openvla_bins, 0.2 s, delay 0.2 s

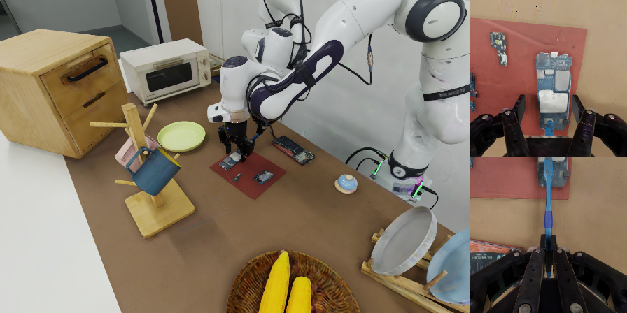R 95 -98 989, -17 86 49, -74 -44 51, 9. L 4 -4 931, 1 73 68, -77 -42 47, 66. Camera 638, 0 -75 -67

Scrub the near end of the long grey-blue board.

126 129 128 127 126 127 0 128 129 129 128 128 128 188
